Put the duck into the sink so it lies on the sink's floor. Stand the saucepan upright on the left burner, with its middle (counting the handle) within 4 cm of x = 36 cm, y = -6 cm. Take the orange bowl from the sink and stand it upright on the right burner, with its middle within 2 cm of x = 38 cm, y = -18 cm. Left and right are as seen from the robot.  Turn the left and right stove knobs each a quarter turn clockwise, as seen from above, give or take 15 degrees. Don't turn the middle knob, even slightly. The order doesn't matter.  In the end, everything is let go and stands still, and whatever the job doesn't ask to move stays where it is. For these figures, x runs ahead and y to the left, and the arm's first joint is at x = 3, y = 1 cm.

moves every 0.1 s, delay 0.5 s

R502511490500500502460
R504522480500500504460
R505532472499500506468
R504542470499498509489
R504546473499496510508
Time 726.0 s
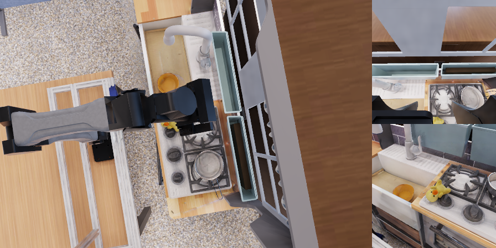C586 R504693271573568511516499401066

R504546475500495510500
R504545476500495509500
R504543476500495509500
R504541477500495508500
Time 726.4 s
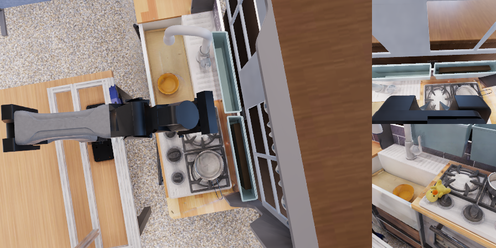C586 R506699262571570509513499401029

R502533484500496506500
R501529488500496505500
R500526490500496505500
R500526489500497505500
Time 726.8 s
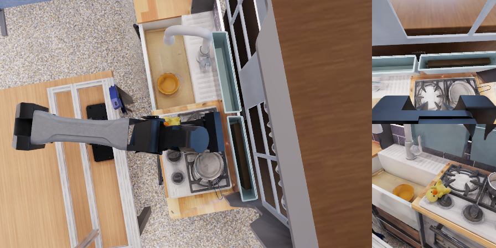C586 R507709253566575509513500401028

R499527489500498506500
R498525492501498506500
R497523494501498506500
R496521494501498505500
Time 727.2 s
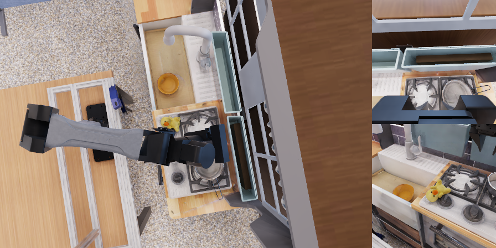C586 R509715248563577510515500401028

R496520495501498505500
R497519495501498504500
R497520496501498505500
R496518497501498505500
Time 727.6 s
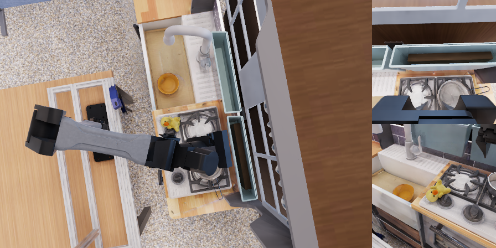C586 R510719244561579510515500401028

R495516499501499504500
R495514500501499504500
R495513501501499503500
R495513501501499504500
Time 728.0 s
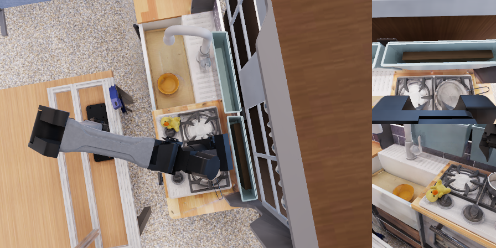C586 R510721242560579510516500401028

R495513501501499504500
R495512501501499504500
R495510501501500503500
R496506500
R499501500
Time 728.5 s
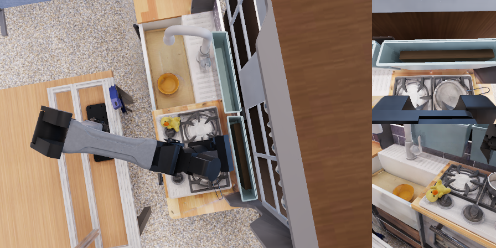C586 R511722242560579510516500401028

hold
hold
hold
hold
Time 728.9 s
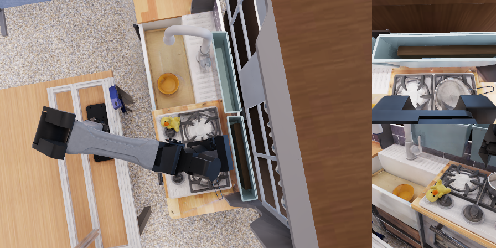C586 R509725242557581511517501401028

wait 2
R504508501
R507516501
R509522502
R507523502
R505515502
R505510502
R504509502
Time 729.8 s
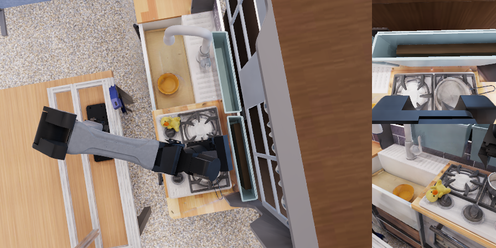C586 R510726242558581511517501401028

R502512502
R500514503
R499514503
R500513503
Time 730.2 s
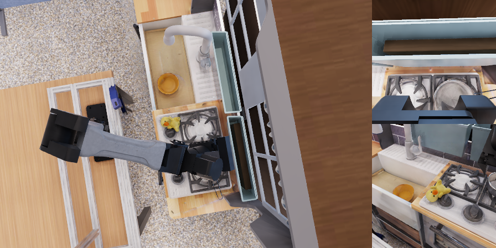C586 R512732241557581511517501401028

R500510503
R500507503
R500505503
R500504503
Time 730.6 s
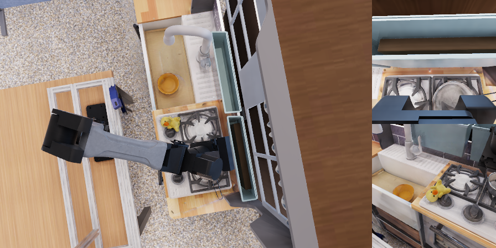C586 R512735241557581511517501401028

R499504503
R498504503
R498503501
hold
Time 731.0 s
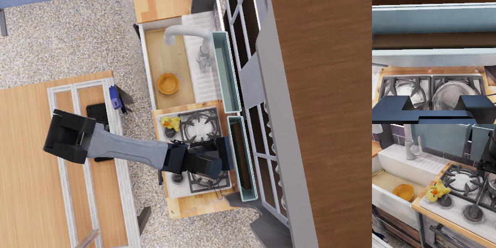C586 R512736241558581511517501401028

hold
hold
hold
hold
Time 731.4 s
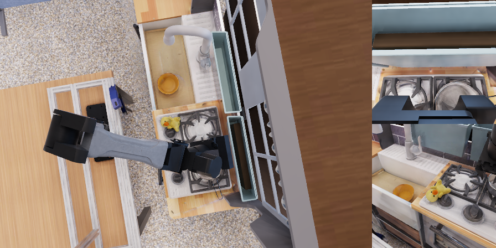C586 R512737243557581511517502401028

R500500500500500500472
R500500500500499500472
R500500500500499500486
R500500500501499500495
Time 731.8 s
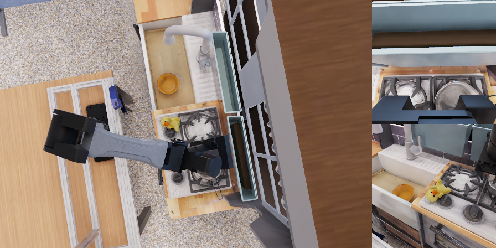C586 R512737242557581511516501401028

R500500500501500500495
R500500500500499501495
hold
hold
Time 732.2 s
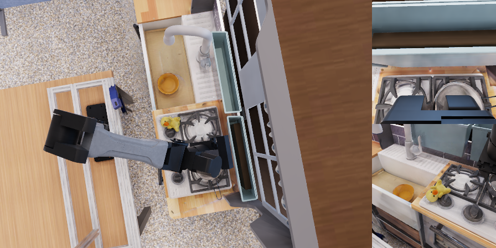C586 R512737242558581511516501401005

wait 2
R498488504
R497475507
R491476520500494500495
R486478532500489498495
R485482534500488497495
R482487537500487497495
R481492537500486498496
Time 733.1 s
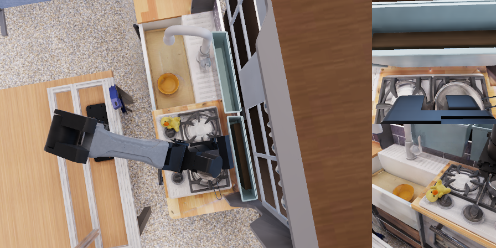C586 R511736243555583512517502402005

R480494538500486498496
R480494538500486498496
R482494535500487497496
R484493531500489497496
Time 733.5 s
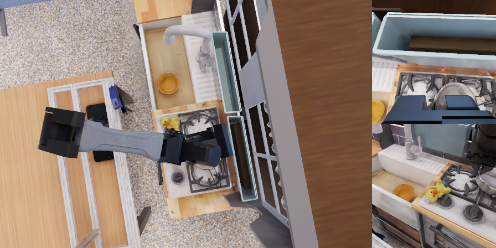C586 R508732252554582518528502404004

R486493525501491497496
R491493515501495497496
R493497510501497497496
R494501508500497497496
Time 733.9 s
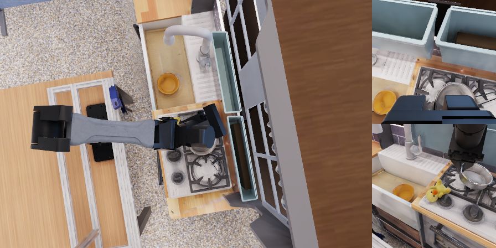C586 R503733264550583525542503409005

R494503509500497497496
R496501507500498497496
R498501504500499497495
R499502502500500497495
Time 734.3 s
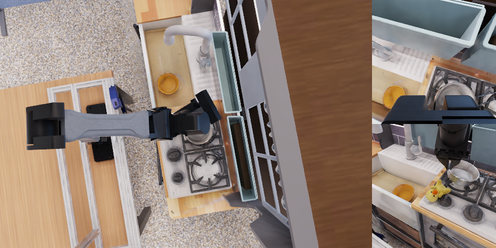C586 R500733270548583529549503413004

R500504502500500497495
R500506502500500497495
R500506501
R500504501
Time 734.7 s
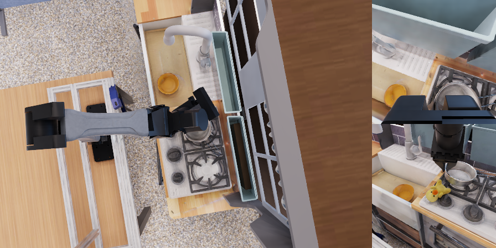C586 R498735272547583531551503414005

R500503500
R501502500
hold
hold
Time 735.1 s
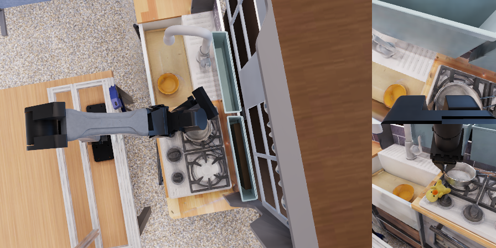C586 R498736273548582531551502414005

hold
R498501500
hold
R498500499
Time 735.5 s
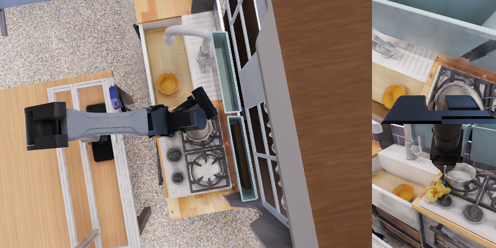C586 R499736273548582531552502414005

R498500500
R497500500
R498500499
R498500499
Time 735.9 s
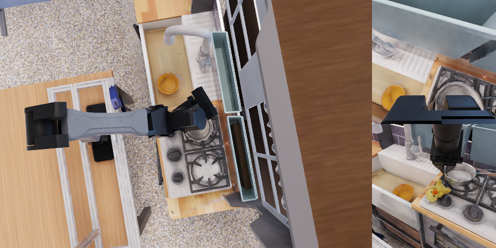C586 R499737273549581531552501414005

R498500500
R498500500
R498500500500501501523
R498500500500501501523
R498500500501501501520
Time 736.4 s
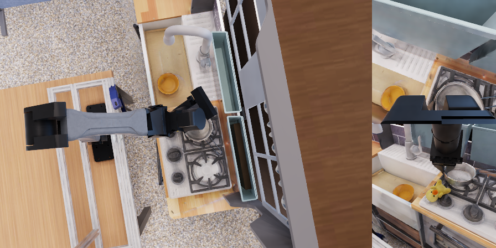C586 R499737273550581531552501414005

R502497500
R505495500
R505495500
R505495500
R505495501
R505478501
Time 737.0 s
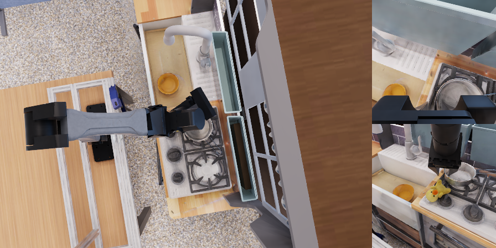C586 R497738273548583530551503414028

R504461502
R495463510500504502500
R485475518501508507500
R469500525500513515500
R460516526500517521500
R470514515499515516500
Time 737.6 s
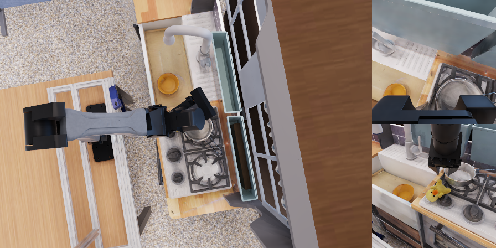C586 R498732273550581531550502414028

R473514514499518515500
R473515516498519516500
R472521518498520517500
R472526520498519518500
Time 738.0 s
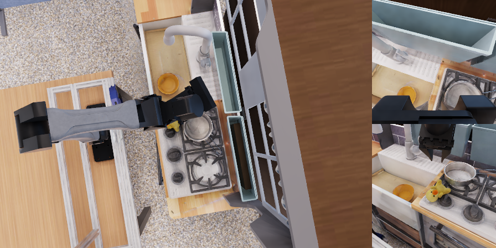C586 R493728282545584529545507411028

R480534513498516514500
R485538509498512509500
R489539505498507505500
R496528504498505502500
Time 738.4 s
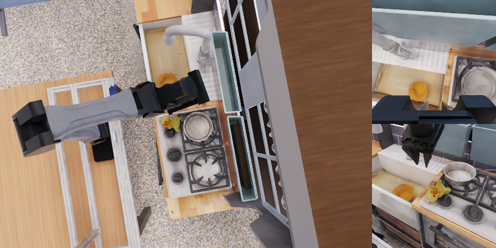C586 R483731289536590523529513405028

R504522504499503499500
R507519505500502497500
R505521503
R502522502
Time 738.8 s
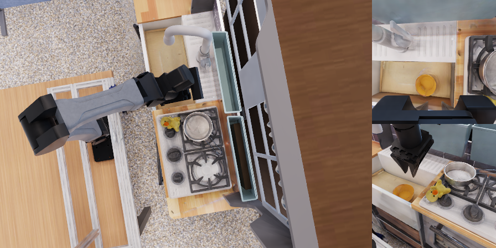C586 R477741292528594518518513403028

R503519502
R503517502
R502516502
R501516501
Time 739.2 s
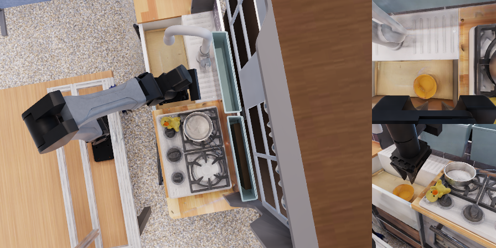C586 R477745293529594518517514402028

R501516500
R501513500
R500510499
R500508499
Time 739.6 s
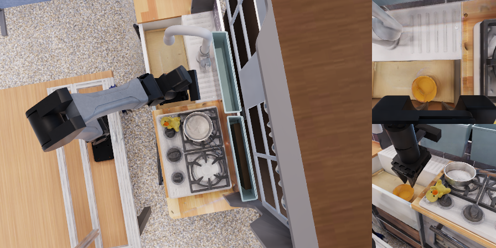C586 R478749294530594518517514402028

R499508499
R499508499
R498508498
R498507498
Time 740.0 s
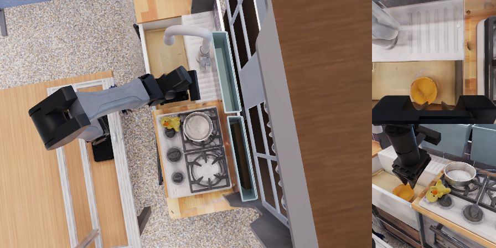C586 R478751294530593519517514402028

R499505498
hold
hold
hold
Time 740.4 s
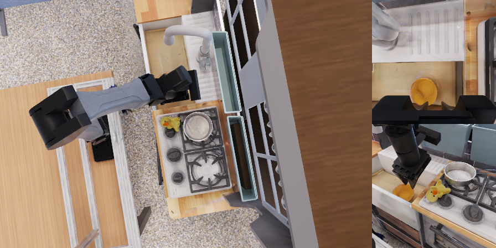C586 R478751294530594518517514402028

hold
hold
R500511501
R500519503
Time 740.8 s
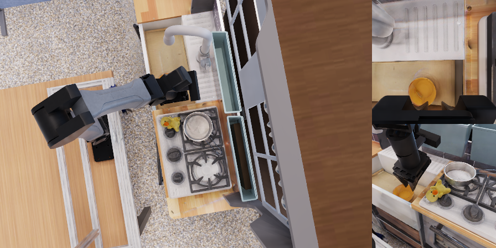C586 R478753294530594517516513402028

R500524503
R502521503
R506511504
R508508505502500497500
R506507505
